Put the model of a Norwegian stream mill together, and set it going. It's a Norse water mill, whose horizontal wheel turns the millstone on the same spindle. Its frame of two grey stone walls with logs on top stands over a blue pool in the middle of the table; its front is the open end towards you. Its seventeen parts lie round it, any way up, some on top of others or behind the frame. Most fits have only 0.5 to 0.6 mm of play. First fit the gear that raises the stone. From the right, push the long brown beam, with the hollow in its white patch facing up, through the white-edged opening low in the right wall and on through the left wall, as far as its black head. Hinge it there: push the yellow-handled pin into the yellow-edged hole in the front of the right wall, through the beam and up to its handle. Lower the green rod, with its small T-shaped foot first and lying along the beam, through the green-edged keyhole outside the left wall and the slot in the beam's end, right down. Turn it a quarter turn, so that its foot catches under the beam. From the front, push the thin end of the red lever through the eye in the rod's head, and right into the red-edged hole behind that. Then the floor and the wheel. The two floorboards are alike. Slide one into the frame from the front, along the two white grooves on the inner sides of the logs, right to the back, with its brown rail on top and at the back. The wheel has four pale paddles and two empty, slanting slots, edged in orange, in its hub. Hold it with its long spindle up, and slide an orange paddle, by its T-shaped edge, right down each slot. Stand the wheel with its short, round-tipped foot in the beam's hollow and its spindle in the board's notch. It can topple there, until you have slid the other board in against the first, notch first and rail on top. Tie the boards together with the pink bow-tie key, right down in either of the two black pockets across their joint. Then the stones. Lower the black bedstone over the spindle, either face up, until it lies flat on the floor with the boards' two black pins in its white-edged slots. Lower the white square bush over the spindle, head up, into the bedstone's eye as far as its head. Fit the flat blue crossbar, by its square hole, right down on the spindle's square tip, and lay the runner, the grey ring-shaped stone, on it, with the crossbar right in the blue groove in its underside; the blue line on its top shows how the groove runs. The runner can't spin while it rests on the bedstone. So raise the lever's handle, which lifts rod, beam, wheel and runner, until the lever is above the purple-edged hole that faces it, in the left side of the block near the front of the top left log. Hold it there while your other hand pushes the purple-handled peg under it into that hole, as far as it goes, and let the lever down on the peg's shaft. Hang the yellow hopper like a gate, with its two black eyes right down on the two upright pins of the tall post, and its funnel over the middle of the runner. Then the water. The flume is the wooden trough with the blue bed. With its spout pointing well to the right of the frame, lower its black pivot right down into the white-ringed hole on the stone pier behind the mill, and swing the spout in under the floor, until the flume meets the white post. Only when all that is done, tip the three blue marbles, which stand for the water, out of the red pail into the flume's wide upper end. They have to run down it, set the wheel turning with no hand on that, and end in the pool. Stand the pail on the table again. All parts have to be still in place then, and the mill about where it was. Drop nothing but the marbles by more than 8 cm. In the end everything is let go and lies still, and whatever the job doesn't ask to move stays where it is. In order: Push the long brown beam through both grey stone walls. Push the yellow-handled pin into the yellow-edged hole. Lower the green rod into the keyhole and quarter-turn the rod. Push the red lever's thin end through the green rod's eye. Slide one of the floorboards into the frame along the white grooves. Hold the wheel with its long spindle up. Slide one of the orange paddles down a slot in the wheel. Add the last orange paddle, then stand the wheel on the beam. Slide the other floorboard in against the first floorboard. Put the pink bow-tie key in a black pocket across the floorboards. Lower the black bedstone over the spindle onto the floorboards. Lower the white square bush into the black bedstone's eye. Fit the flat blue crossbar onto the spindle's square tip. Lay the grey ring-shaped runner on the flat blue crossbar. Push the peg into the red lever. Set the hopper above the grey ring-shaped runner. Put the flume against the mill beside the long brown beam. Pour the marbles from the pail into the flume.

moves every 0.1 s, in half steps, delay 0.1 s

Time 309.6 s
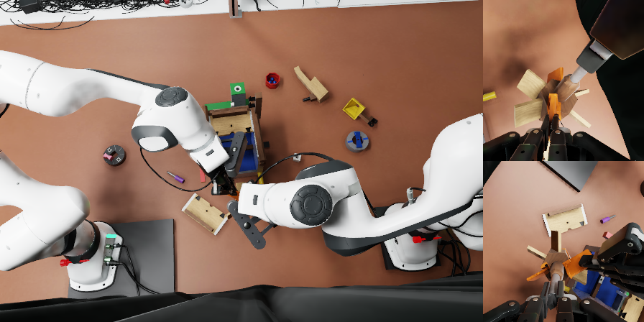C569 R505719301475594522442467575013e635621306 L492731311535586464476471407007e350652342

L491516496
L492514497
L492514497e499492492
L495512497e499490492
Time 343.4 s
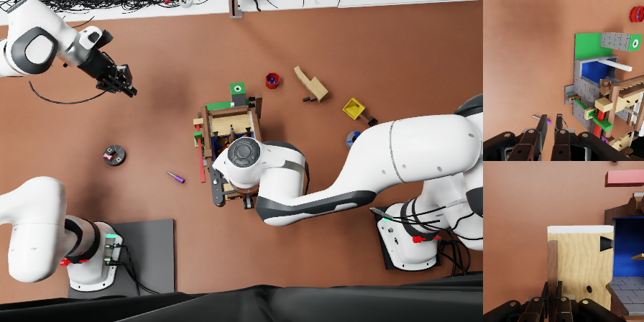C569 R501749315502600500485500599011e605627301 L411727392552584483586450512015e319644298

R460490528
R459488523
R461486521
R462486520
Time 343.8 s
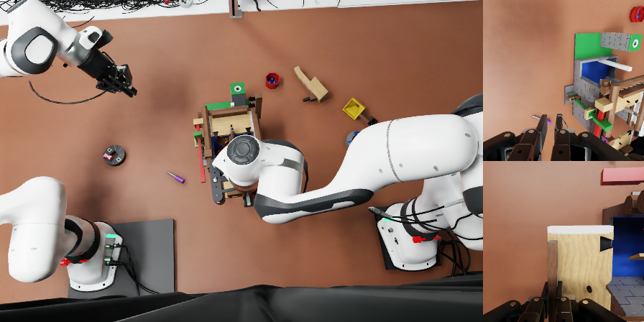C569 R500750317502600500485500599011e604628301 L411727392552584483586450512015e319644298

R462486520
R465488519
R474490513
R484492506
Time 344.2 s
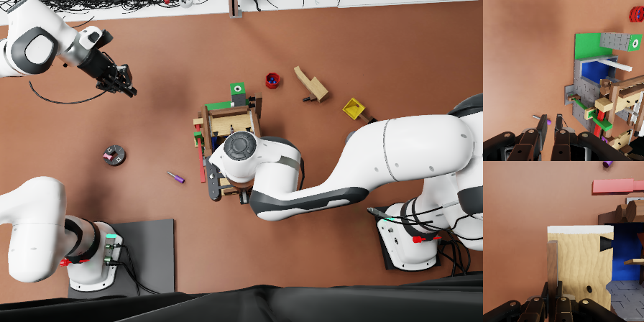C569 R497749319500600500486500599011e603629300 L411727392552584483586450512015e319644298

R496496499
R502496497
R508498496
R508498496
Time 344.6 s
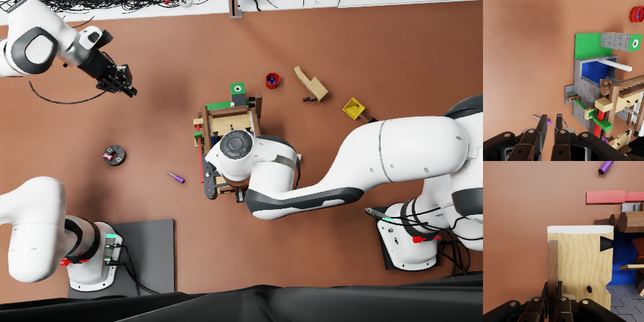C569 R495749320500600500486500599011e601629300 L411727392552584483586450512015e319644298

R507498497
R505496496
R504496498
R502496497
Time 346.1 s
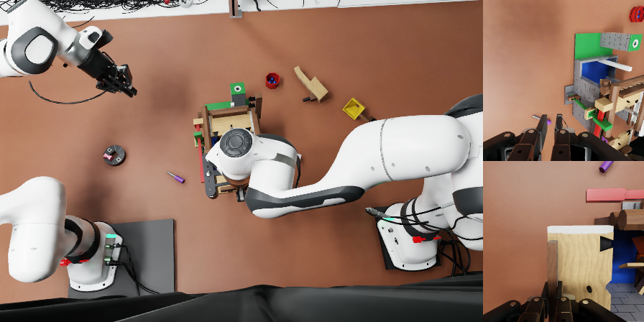C569 R495748320500600500485500599011e601629300 L411727392552584483586450512015e319644298

R503502507
R503502507
R501502506
R502502504
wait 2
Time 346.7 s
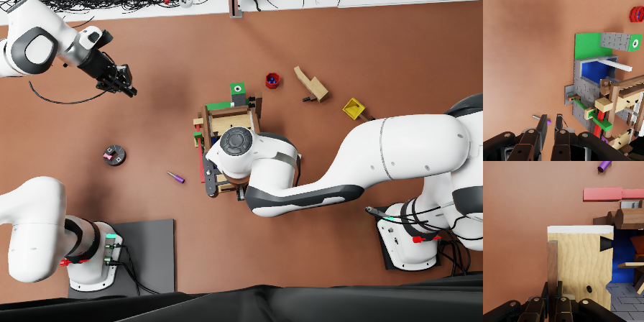C569 R495748321500600500485500599011e601629301 L411727392552584483586450512015e319644298

hold
hold
hold
R501504498
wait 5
R498500503
R498500506
R497500508
R496500509
R496500509
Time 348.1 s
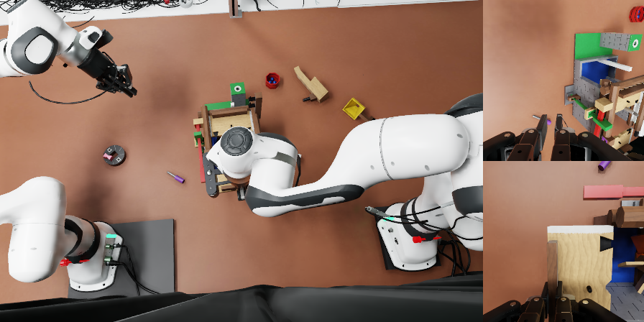C569 R496748321501600500485500599011e601629301 L411727392552584483586450512015e319644298

R496500509
R495500511
R495500511
R494500508
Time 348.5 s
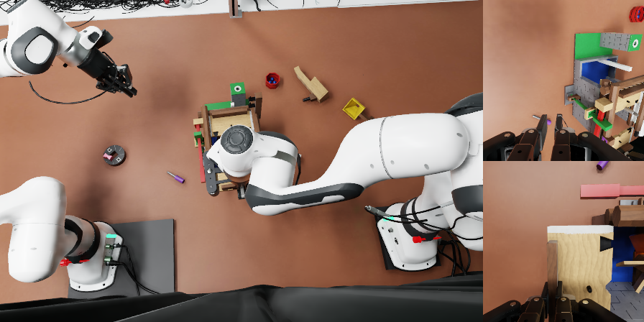C569 R496748322501600500485500599011e601629301 L411727392552584483586450512015e319644298

R494500508
R494500508
R494500508
R494500508
R494500505
R494500505
R495502504
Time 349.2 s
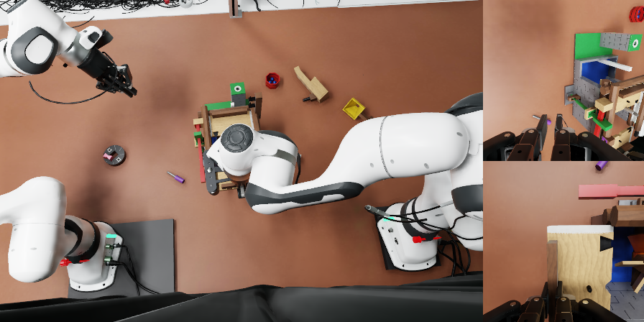C569 R496748323501600500485501599011e601629301 L411727392552584483586450512015e319644298

R496502502
R496502499
R495502497
R497502498
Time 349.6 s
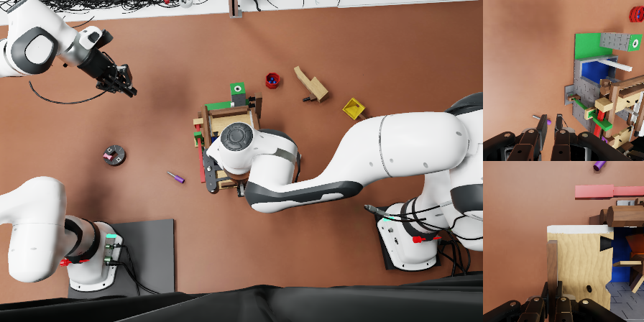C569 R496748323500600500485500599011e601629301 L411727392552584483586450512015e319644298

R498502496
R498500496
R498500496
R499498494
R501500496
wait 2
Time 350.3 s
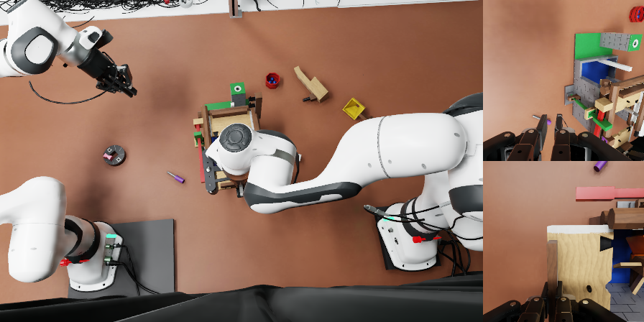C569 R495748323501600500485500599011e600629301 L411727392552584483586450512015e319644298

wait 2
R500500503
R500500507
R500498514
R498498520
R498498528
R495498531
R496500529
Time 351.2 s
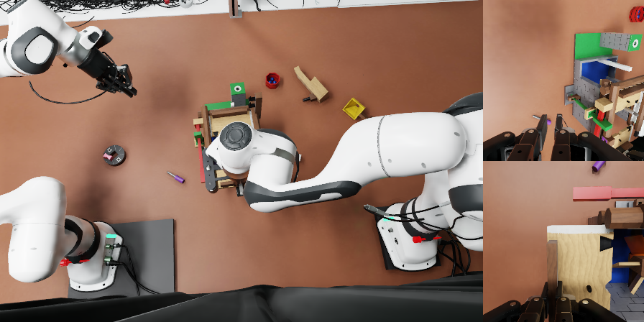C569 R495748324500600500485500599011e600629301 L411727392552584483586450512015e319644298

R496500527
R495502524
R495500524
R495500524
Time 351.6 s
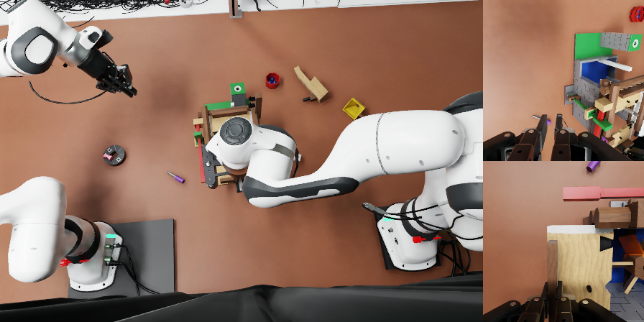C569 R495748327500600500485500599011e600630302 L411727392552584483586450512015e319644298

R495500524
R498500520
R497500518
R498498516
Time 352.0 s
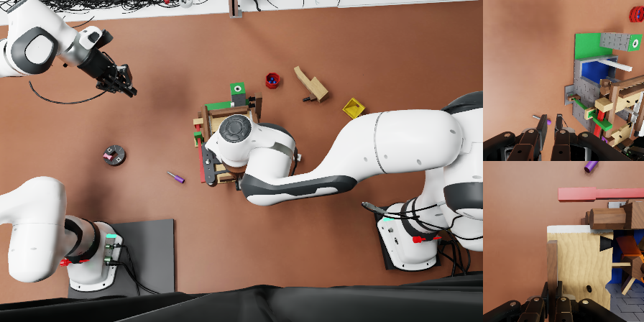C569 R494748328500600500485500599011e599630302 L411727392552584483586450512015e319644298

R498498516
R500498514
R500498514
R499498512
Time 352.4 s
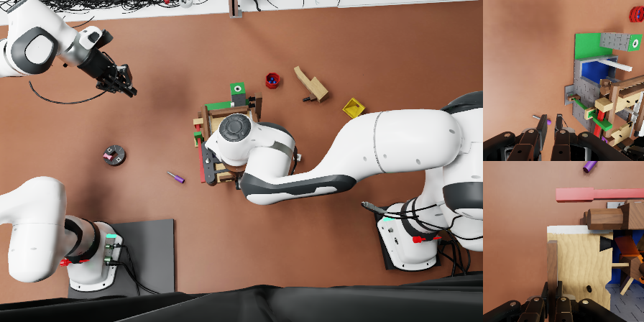C569 R494748329500600500485500599011e599630302 L411727392552584483586450512015e319644298

R500498507
hold
hold
R502500497
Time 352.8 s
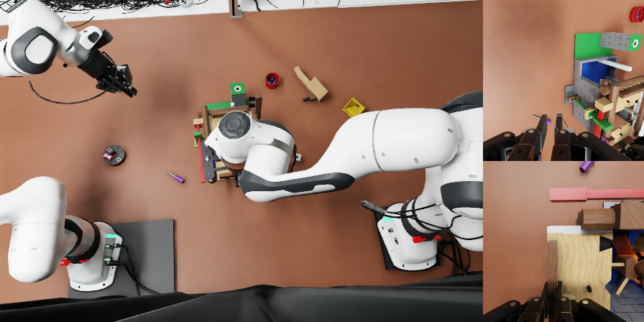C569 R494748331500600500485500599011e599630302 L411727392552584483586450512015e319644298

R502500497
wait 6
R500500503
R499500509
R498500516
R495500524
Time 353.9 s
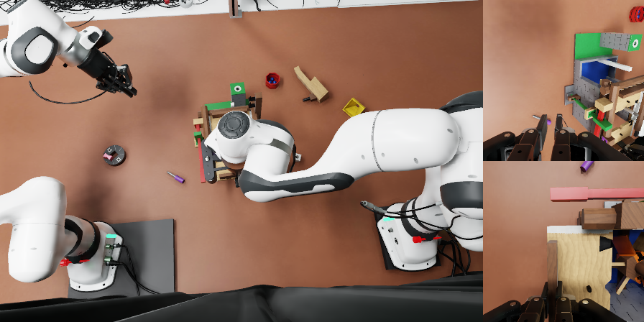C569 R494748331500600500485500599011e598631302 L411727392552584483586450512015e319644298

R496500534
R494500540
R493500549
R492500553
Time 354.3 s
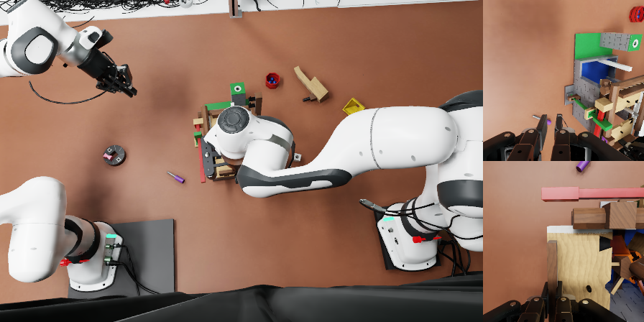C569 R494748334500600499485501599011e598631303 L411727392552584483586450512015e319644298

R492502556
R490502566
R487502577
R488502587505502503490
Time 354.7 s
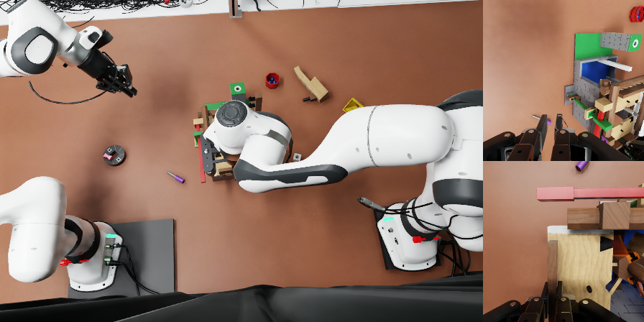C569 R494748335502600497484504599011e597632303 L411727392552584483586450512015e319644298

R487502588508502503490
R485502594509502504490
R485502602512502504490
R483502603514502505490
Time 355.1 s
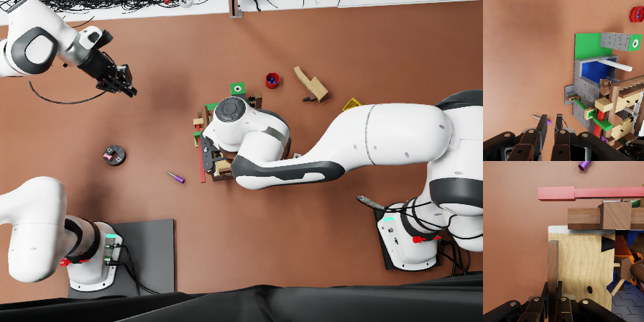C569 R494748335502600494484507598011e596632304 L411727392552584483586450512015e319644298

R483502608514502505490
R483502615515502506490
R482502619515502506490
R480502625515502506490
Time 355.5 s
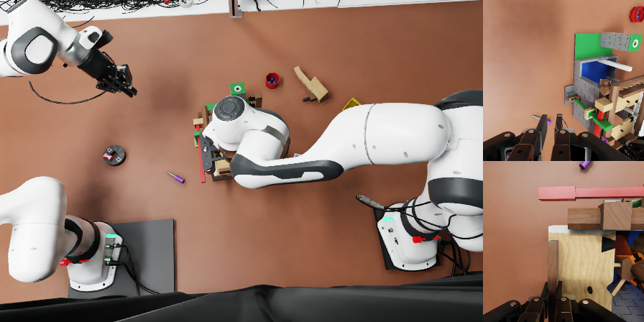C569 R494748335503600493484507598011e595632304 L411727392552584483586450512015e319644298

R481502624515502506490
R481502621515502506490
R482502619517502507490
R483502615517502507490
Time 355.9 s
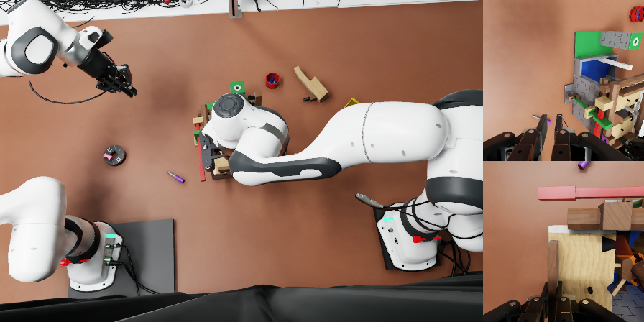C569 R493748336503600492484508598011e595633304 L411727392552584483586450512015e319644298

R484502613517502507490
R484502613517502507490
R484502613517502507490
R484502613517502507490
R484502613517502507490
R484502613517502507490
R484502613517502507490
R484502613517502507490
R484502613517502507490
R484502613517502507490
R500500500500500500490
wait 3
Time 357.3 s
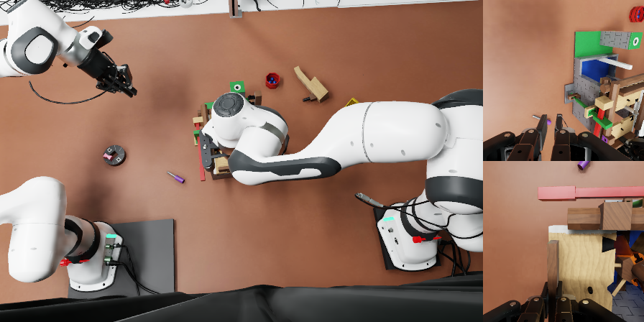C569 R493748336503600492484508598011e595633305 L411727392552584483586450512015e319644298

hold
hold
hold
hold
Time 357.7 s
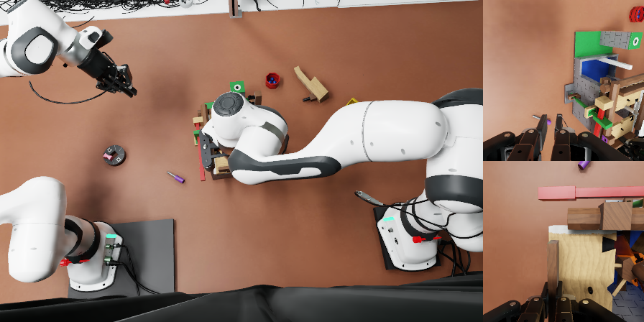C569 R493748336503600492484509598011e595633305 L411727392552584483586450512015e319644298

hold
hold
R500500500504500501490
R500500500506502502490
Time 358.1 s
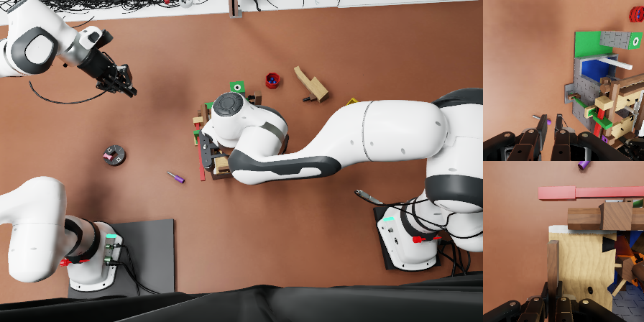C569 R493748336503600492484509598011e595633305 L411727392552584483586450512015e319644298

R500500500508502503490
R500502500508502503490
R501502498509502504490
R500502497509502504490
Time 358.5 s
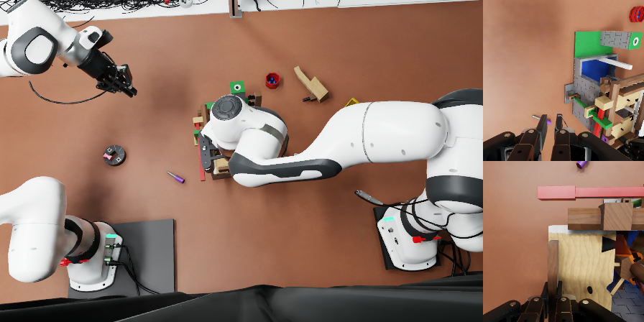C569 R493748336504600495484506598011e595633305 L411727392552584483586450512015e319644298

R501502496509502504490
R501500496509504504490
R502500497508502506490
R501498498505502506490
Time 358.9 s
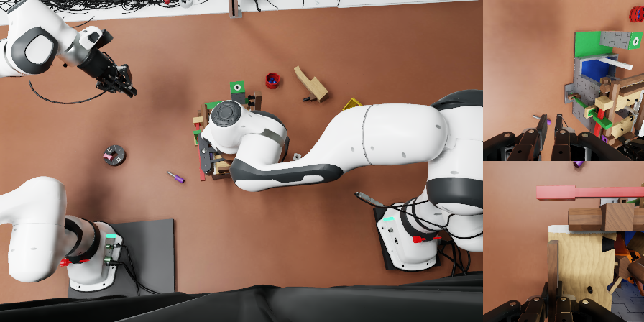C569 R493749336504600498484502599011e595633304 L411727392552584483586450512015e319644298

R501498498504502505490
hold
hold
hold
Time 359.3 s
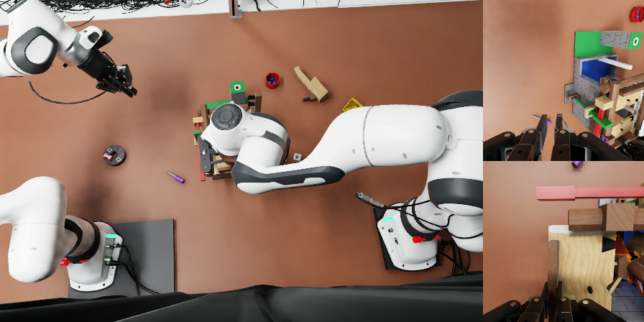C569 R493749336504600500485501599011e595632304 L411727392552584483586450512015e319644298

hold
R503496500
R503496500
R503496500
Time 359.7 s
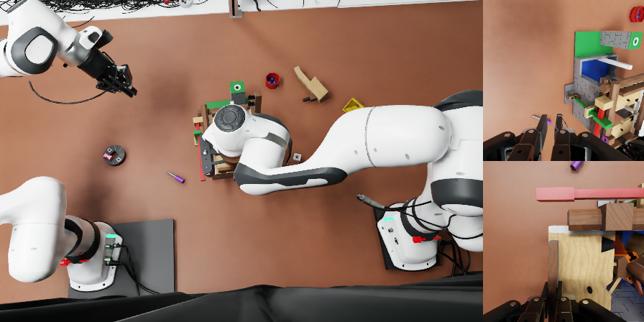C569 R493749336502600501485500599011e596632304 L411727392552584483586450512015e319644298

R503496500
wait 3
R502498504
R501498506
R500500510498498499490
R501500513
R500500517
R499500519
R499500522
R499502526497496500490
R499502526
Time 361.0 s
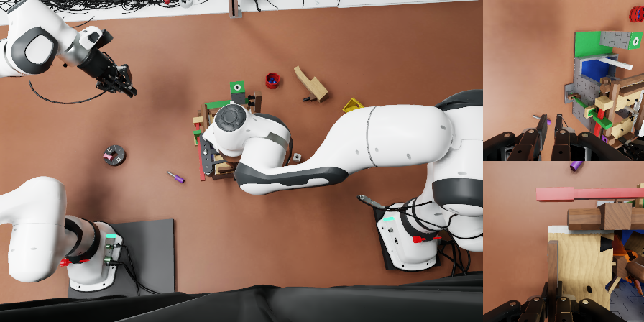C569 R493749336501600501485500599011e597632304 L411727392552584483586450512015e319644298

R498502523
R498502520
R497502518
R497502518
R497502518
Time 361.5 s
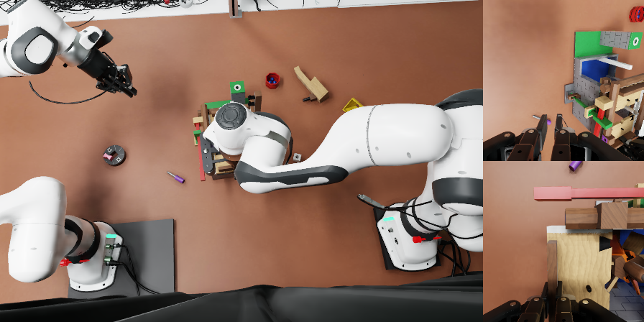C569 R493748337501600501484500599011e597632304 L411727392552584483586450512015e319644298

R497504515
R497504515
R498504516
R498504516
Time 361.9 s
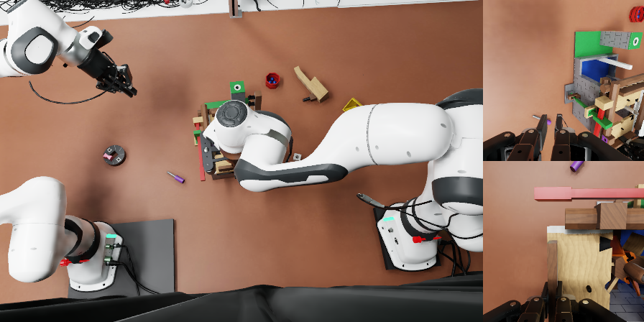C569 R493748337501600499484501599011e597632304 L411727392552584483586450512015e319644298

R498504516
R498504516
R498504516
R498504516
R498504516
R498504516
R497504515
R498504513503502500490
R498504513
R496504512506504499490
R498504510507504500490
R498504510507506500490
R496504512507504500490
R496504512507504500490
R497504515506504502490
R496504517504504501490
R497504518
R496504519
